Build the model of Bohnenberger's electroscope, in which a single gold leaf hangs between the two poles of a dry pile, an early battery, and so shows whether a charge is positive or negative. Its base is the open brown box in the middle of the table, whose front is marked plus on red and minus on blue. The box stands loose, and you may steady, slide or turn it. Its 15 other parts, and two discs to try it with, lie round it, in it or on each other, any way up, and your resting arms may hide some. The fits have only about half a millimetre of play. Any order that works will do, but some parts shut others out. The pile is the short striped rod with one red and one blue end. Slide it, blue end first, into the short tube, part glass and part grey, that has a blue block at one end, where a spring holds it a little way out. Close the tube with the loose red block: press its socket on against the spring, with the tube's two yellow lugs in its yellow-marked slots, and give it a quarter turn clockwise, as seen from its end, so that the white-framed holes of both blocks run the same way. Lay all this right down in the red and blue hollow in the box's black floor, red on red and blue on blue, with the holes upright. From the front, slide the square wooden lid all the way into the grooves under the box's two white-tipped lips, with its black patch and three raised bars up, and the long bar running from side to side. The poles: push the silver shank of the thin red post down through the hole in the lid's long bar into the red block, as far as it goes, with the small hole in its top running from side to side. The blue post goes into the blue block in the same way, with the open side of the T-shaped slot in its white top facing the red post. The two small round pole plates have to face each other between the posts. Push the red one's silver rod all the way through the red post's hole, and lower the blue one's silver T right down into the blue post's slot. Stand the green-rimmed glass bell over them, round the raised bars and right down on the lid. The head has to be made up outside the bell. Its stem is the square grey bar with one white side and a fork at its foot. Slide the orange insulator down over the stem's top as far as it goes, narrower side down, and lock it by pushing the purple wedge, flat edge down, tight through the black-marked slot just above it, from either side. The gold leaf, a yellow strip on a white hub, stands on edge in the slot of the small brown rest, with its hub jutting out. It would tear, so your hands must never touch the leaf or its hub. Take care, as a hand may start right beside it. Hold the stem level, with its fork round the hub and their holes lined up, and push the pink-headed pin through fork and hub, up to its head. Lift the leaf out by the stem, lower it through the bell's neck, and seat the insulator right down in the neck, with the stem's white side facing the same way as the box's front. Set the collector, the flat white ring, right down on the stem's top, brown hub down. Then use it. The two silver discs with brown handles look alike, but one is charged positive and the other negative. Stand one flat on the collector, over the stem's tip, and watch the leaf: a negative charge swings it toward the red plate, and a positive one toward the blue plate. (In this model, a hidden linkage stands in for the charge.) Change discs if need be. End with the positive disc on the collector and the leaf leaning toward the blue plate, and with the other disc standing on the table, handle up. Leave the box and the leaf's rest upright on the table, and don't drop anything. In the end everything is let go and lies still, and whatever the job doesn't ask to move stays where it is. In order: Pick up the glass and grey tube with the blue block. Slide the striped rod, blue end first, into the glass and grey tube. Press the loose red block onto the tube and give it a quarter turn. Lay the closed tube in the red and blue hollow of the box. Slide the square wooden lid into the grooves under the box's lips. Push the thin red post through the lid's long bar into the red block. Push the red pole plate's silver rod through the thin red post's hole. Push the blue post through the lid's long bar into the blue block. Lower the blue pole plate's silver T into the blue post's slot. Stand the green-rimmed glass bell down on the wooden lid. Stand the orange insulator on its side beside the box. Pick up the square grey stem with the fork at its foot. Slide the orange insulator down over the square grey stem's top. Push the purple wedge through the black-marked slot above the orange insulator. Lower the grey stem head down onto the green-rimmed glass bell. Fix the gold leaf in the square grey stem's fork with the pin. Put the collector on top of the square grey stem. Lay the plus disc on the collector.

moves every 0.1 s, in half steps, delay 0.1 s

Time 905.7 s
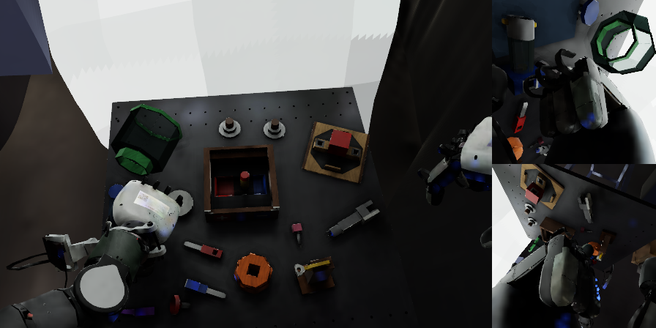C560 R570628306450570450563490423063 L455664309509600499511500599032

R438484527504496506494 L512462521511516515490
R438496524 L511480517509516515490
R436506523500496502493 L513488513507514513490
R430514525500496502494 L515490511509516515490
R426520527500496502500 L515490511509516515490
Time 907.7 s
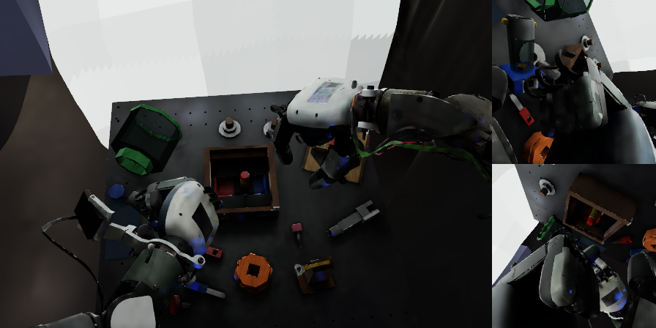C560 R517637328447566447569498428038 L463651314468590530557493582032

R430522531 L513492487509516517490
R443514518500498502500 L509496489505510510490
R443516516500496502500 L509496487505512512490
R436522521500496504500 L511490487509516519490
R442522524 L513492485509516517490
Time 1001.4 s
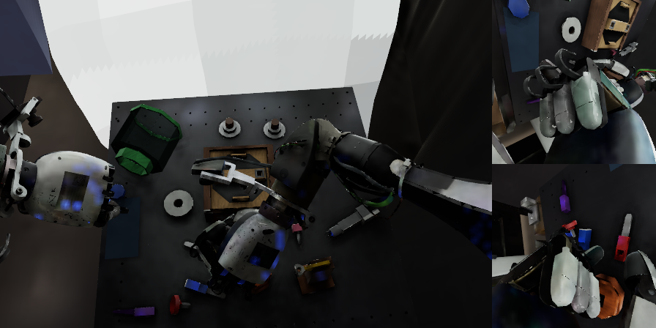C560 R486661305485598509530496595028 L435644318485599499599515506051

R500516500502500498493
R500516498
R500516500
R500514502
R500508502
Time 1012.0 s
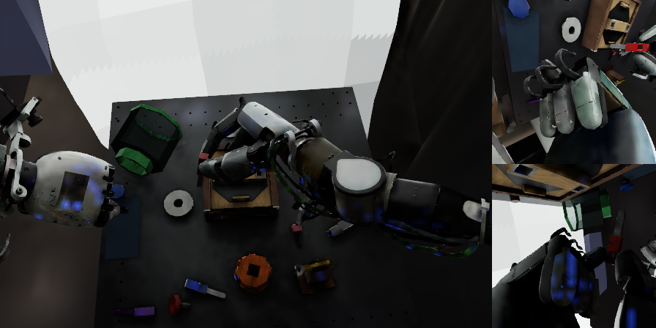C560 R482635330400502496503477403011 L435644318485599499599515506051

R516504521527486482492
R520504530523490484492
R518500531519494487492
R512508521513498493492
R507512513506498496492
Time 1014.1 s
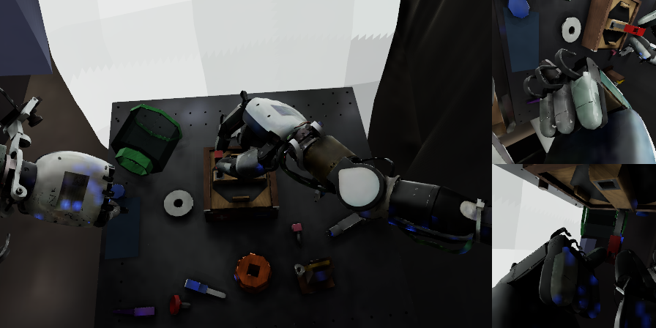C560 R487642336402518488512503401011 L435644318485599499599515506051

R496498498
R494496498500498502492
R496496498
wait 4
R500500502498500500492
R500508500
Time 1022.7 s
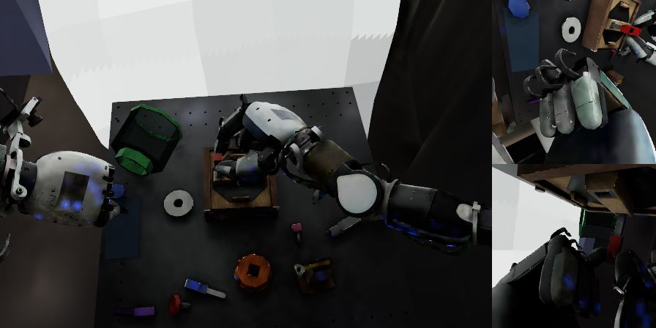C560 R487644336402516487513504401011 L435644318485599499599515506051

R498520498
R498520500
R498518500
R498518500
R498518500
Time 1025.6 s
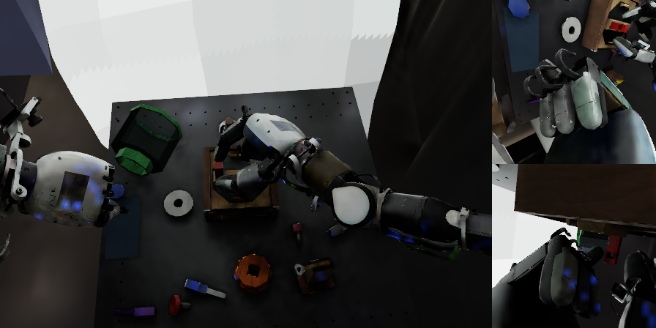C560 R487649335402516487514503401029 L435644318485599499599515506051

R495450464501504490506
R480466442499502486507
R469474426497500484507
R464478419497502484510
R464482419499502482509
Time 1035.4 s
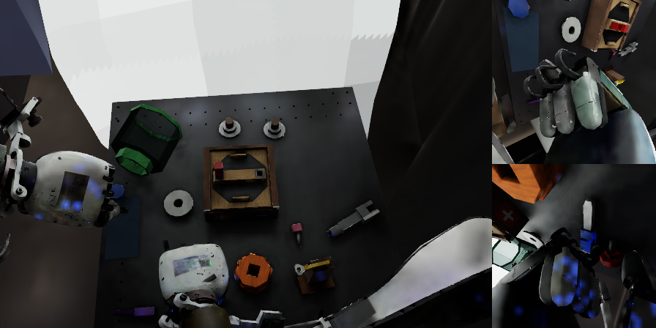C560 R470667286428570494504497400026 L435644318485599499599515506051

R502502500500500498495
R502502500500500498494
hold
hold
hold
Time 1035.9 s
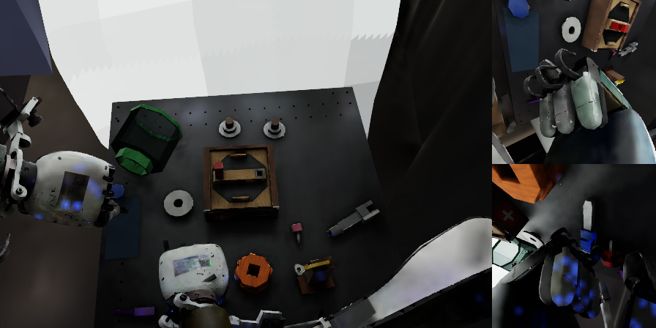C560 R470667286428570494504497400027 L435644318485599499599515506051

hold
R502498498500500500508
R504496498500500500508
R506492500
R506490502
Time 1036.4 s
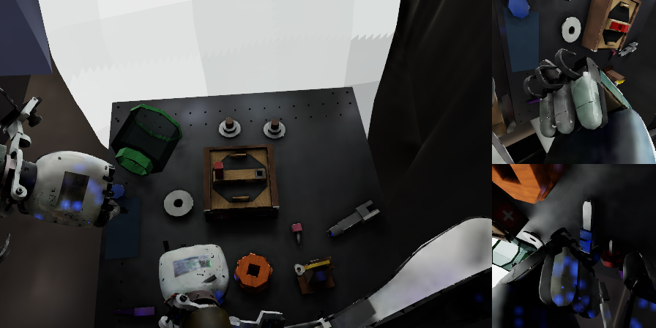C560 R470667285429570494505496400027 L435644318485599499599515506051

R504490504500500502496
R500490506
R497492508
R497492508
R497492508
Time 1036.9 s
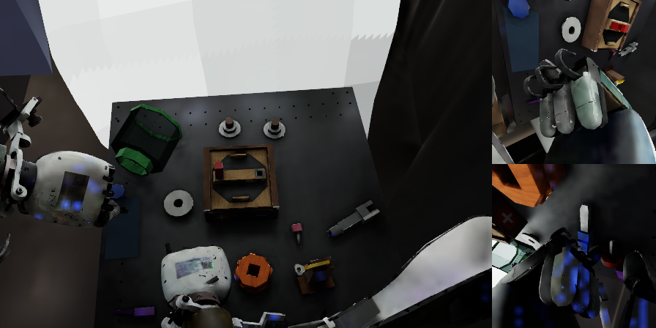C560 R471667284429570492505494400027 L435644318485599499599515506051

R497492508
R497492508
R497492508
R497492508
R495492508
R496492506
R496494504504500502493
R496494504504500502493
R496494504502500502495
R496494504
R496494504
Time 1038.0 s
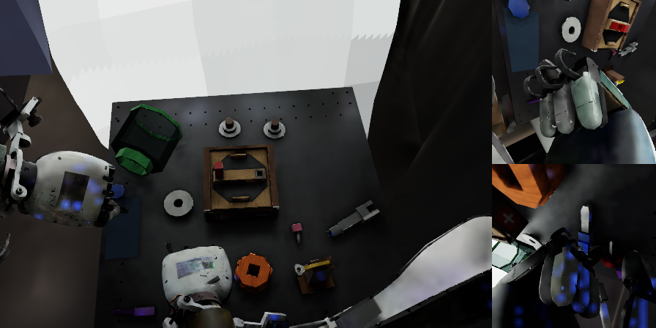C560 R471667284429570493505495400025 L435644318485599499599515506051

R496494504
R496494504502500502478
R496496504
R498498504
R498498502
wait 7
R504470506500504502490
R507442511498506504490
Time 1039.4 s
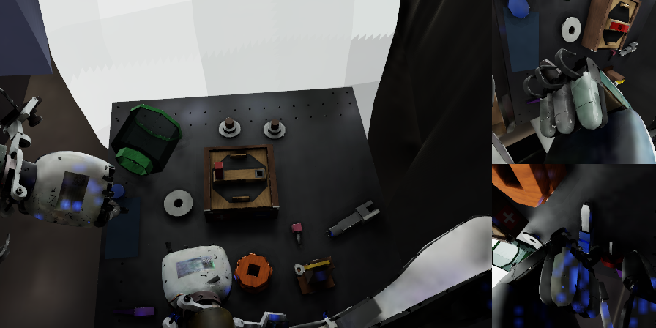C560 R471666284429570493505495400025 L435644318485599499599515506051

R520434528495518510490
R533444543491528515490
R545458547487534517490
R549464548487534517490
R547466546489534517490
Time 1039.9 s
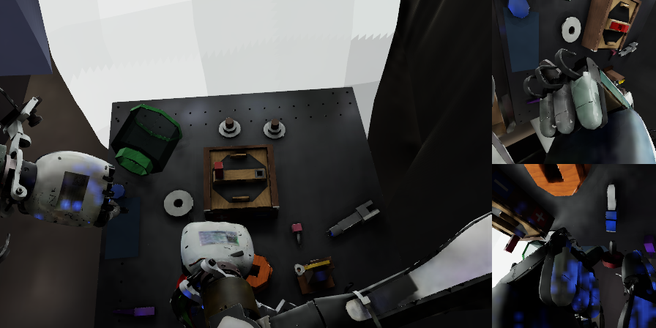C560 R476654291420560502487486402025 L435644318485599499599515506051

R545466543489534519490
R541470537489534519490
R538472535487534517490
R534476533487532517490
R528478532489532519490
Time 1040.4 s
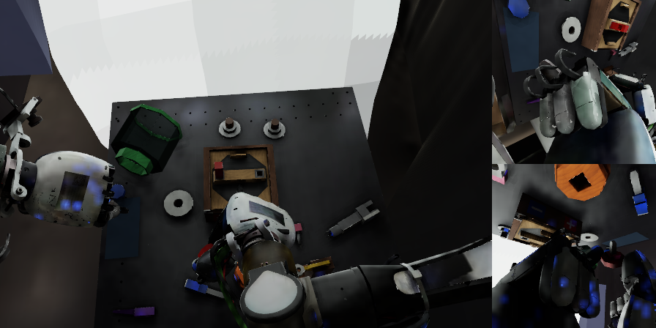C560 R484646299414547520463471412025 L435644318485599499599515506051

R526482532487534517490
R522484530487534517490
R518484531487534517490
R518486531487532517490
R516490533487534517490
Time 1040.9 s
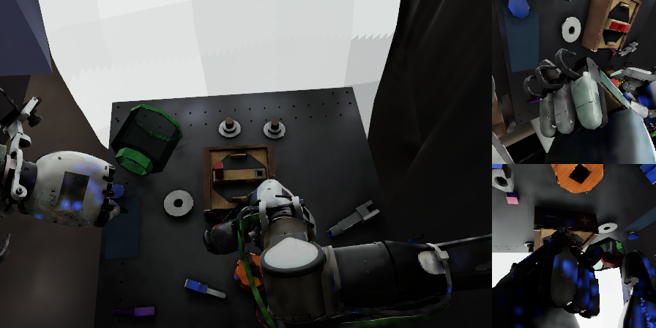C560 R488642306416536540447453429025 L435644318485599499599515506051

R516490533487534517490
R514492531487534517490
R512492531487534517490
R512494531487534515490
R512492531487534515490
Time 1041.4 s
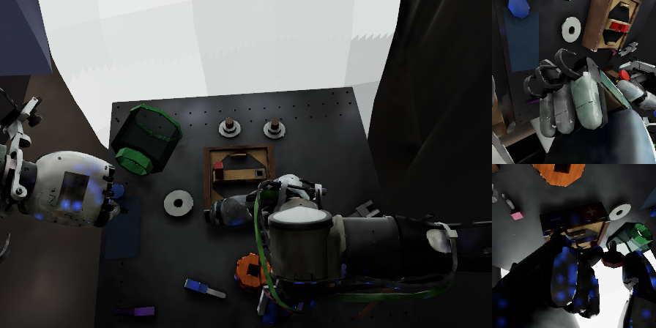C560 R491639313425529560438437453025 L435644318485599499599515506051

R512492529487534515490
R512492529487534515490
R514492529487534515490
R516492527487534513490
R516492525487534513490
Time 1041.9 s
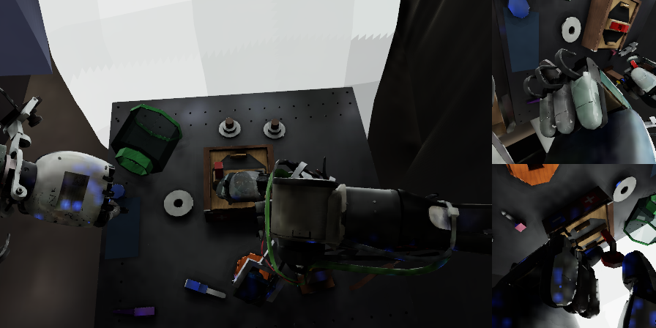C560 R494637321445527579438423483025 L435644318485599499599515506051

R516494525487536513490
R512496525487536513490
R512498525487534513490
R508500525485534513490
R506500525485534511490
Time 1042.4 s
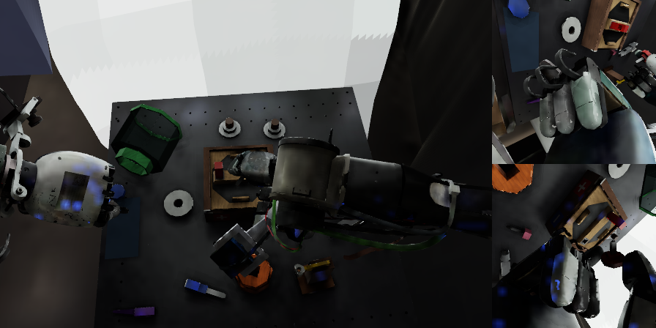C560 R498636326466531589446416508025 L435644318485599499599515506051

R502502524485536509490
R500506522485536509490
R497510520485534509490
R495510518485534509490
R493506510490520505490
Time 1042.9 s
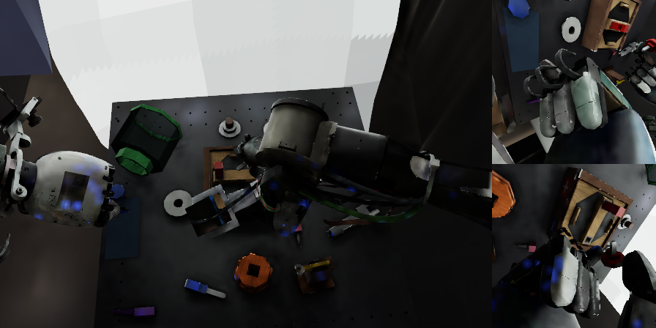C560 R499637332492540591461415534025 L435644318485599499599515506051

R491508507492516503490
R493510508490522503490
R491510507488522503490
R490512505488522503490
R490512505488526503490
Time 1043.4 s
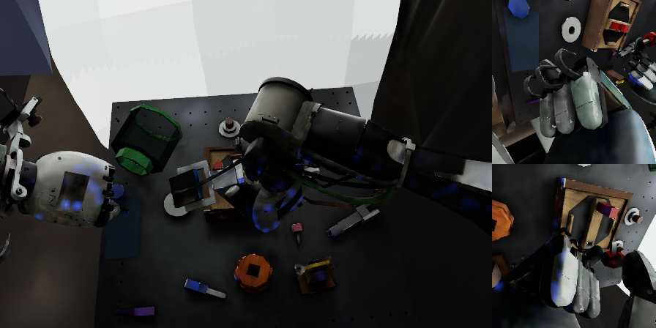C560 R497639334509549587473417549025 L435644318485599499599515506051

R490512503490522503490
R492508501494510502490
R496506500
R500504498
R500504498
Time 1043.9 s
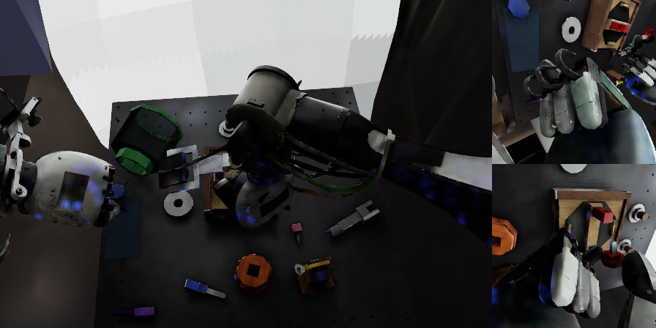C560 R496640335517553583480419555025 L435644318485599499599515506051

R500504498
R500504498
R500504498
R500504498
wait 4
R496508500494516502490
R490516499486530503490
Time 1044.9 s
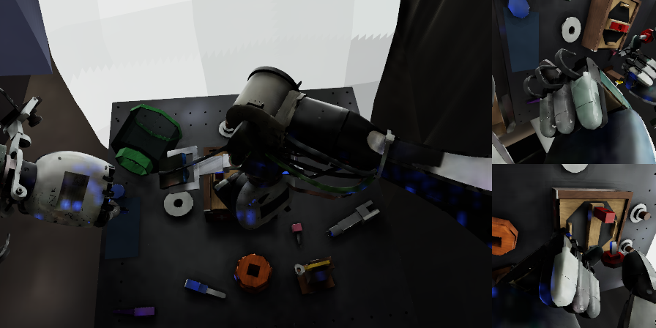C560 R496641335519554582481420557025 L435644318485599499599515506051

R488522501490520501490
R492520501496508500490
R498520500
R498516500498502500490
R500516500500504502490
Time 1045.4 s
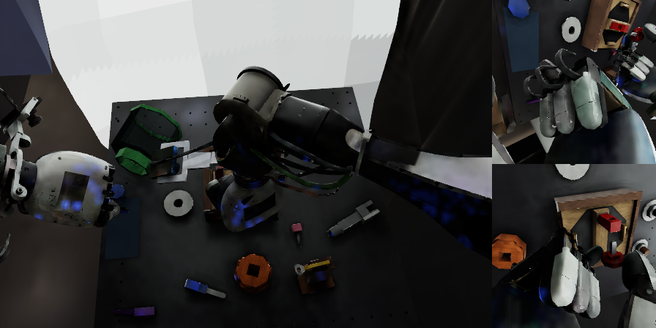C560 R495646335528559576488424563025 L435644318485599499599515506051

R498514500
R498516500
R500510500
hold
hold
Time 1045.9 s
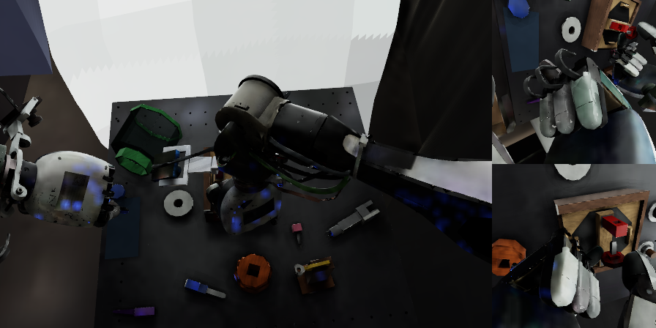C560 R495649335529559575490424564025 L435644318485599499599515506051

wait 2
R498500502494502502490
R496502504488502503490
R497504508488502503490
R499504508488502501490
R500504506488502503490
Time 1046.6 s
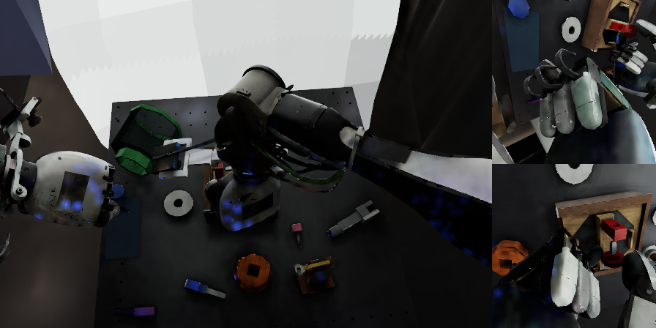C560 R494650335528565571492428569025 L435644318485599499599515506051

R498504504488502503490
R500502504492502501490
hold
hold
hold
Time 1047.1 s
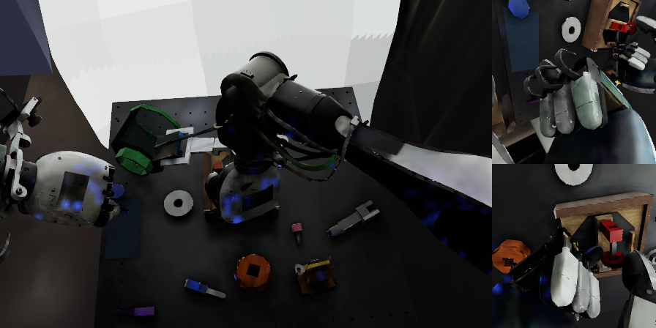C560 R494650336528570566494433574025 L435644318485599499599515506051

hold
R496500498
R494500496498500502490
R494500498
R494500500
R494500500
R494500500
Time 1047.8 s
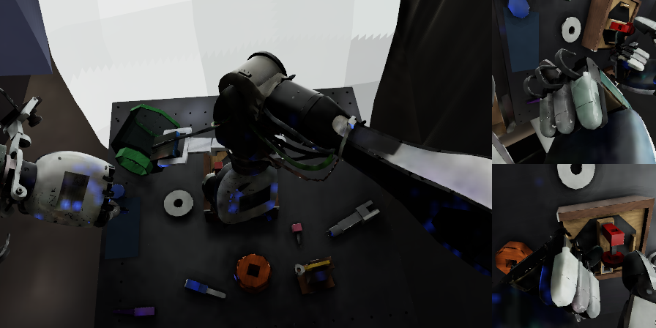C560 R493650336527571565494433574025 L435644318485599499599515506051

R494500500
R494500500
R492500499
R488500499
R486500499
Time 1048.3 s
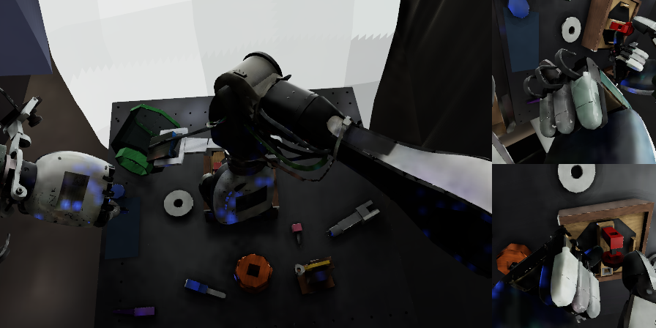C560 R492651336527571565494433574025 L435644318485599499599515506051

R484500497
R482500499
R478500498
R474498498
R470498498
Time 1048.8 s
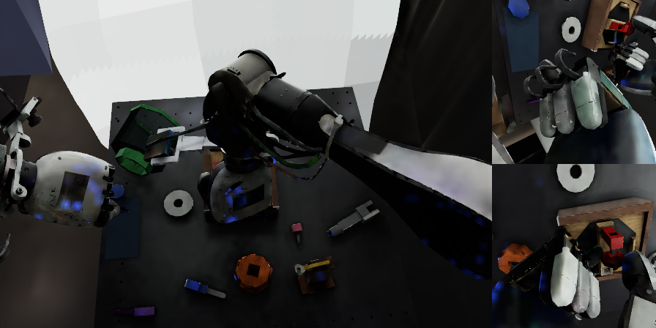C560 R492650336530571564494434575025 L435644318485599499599515506051

R500500500500500500490
hold
R496500500
R496500500
R496500500
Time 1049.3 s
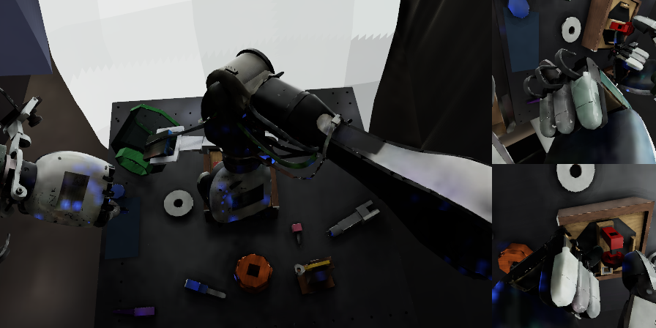C560 R492650336530571564493434575025 L435644318485599499599515506051

R496500500504498500490
R496500502508498503490
R496500502510498503490
R498500502512496503490
R496500500508498501490
R492500499
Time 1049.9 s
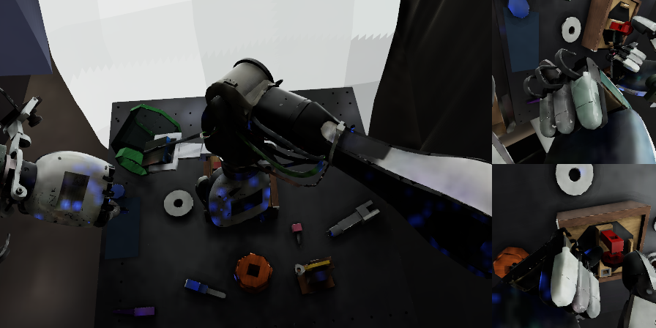C560 R491650336528567569493430571025 L435644318485599499599515506051

R492500499
R490500499
R488500501
R486500501
R486500501
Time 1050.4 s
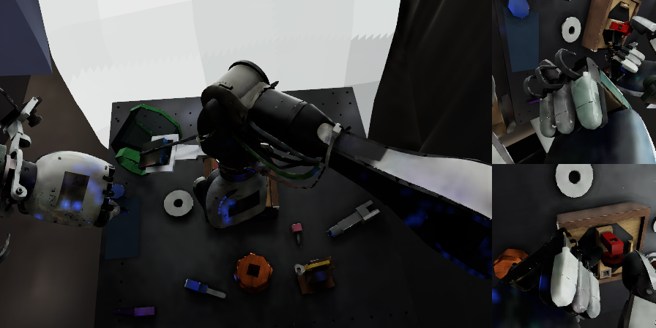C560 R490650336529566569493430571025 L435644318485599499599515506051

R484500499
R484500501
R482500501
R484500499
R500500500500500500490
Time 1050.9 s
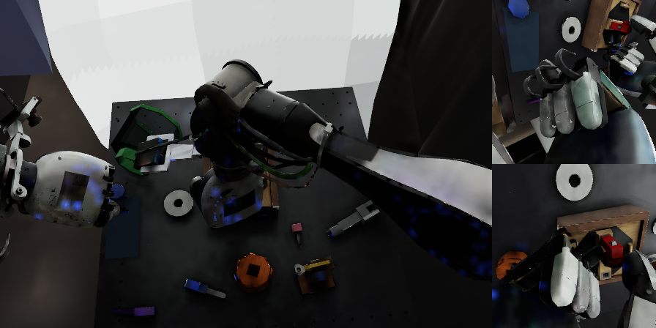C560 R489650336530566569492430571025 L435644318485599499599515506051

hold
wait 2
R496498500500500500516
R496496502500500500516
R496496500500500500512 L493484491498498500500
R498498500500500500508 L485466481496496498500
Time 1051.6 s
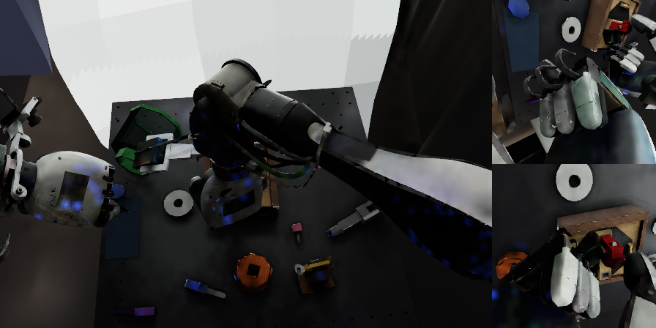C560 R489650336530566569492430571028 L435644317484599499599516506051

R501480482500500500506 L502480478501494486500
R505460464500500500505 L518504479506490478500
R517456459501498508506 L533506484508490477495
R533462466505496512506 L546492495510492475495
R539478483505500510505 L540488501507494480500
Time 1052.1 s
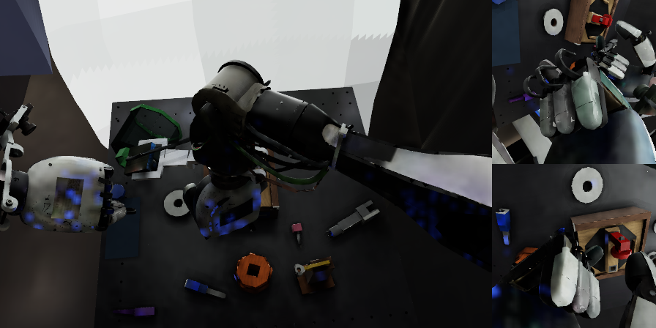C560 R488644329526567570495429570030 L440640315501600503599498512049

R553486490505500514507 L542484505507492482495
R561486490508500523507 L551474510512490477500
R555488494507502519506 L542478507509492481500
R565488511507502521508 L540478505507490480500
R570484523510500529508 L545468509510484475500
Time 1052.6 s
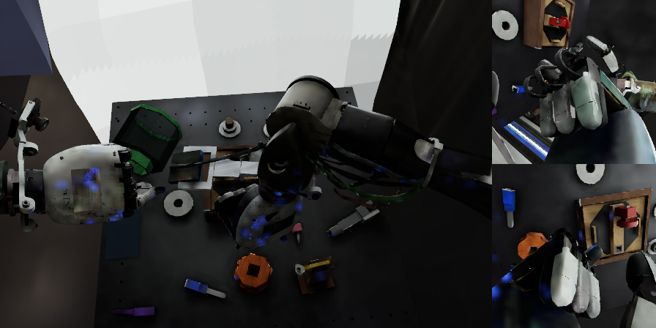C560 R498641326516566573504426567033 L452634318520597513596478517045

R561490519507504521507 L534476504505488482500
R568494531507508519508 L528482500503488484500
R563492539508504525508 L531474508505484480500
R556492532505504520507 L528478504501486482500
R567494543505508518508 L524484502499484484494
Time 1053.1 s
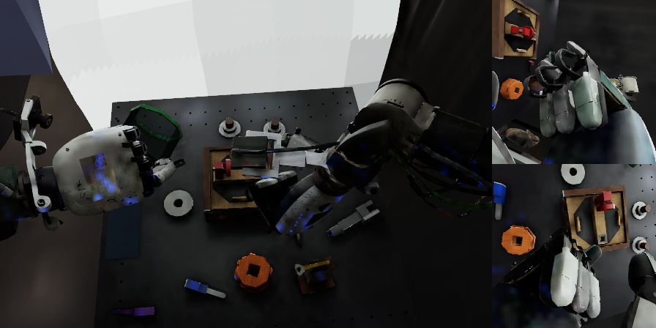C560 R509637332499563578519424562037 L461626321536590523587459527045

R567490549506504523508 L520482505499480482494
R561492547507506521507 L518486501499482484500
R566496553505508518508 L514494499495482486500
R562494559507506521507 L512496497491478485500
R556496554505508516506 L508498497493480487500
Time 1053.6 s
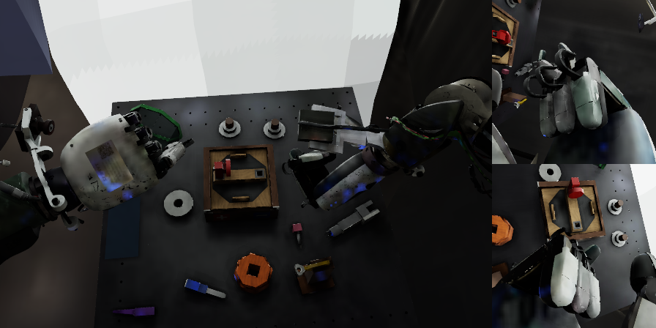C560 R520635341486557581533425558041 L466622323544585530574447541040

R552498560503508516506 L507506490491482489500
R547496566503504518506 L505512488487478491500
R545498564503506514506 L503514488486480493500
R541500565503506512505 L503520480483480491494
R537500567503502512505 L502528474479476490494
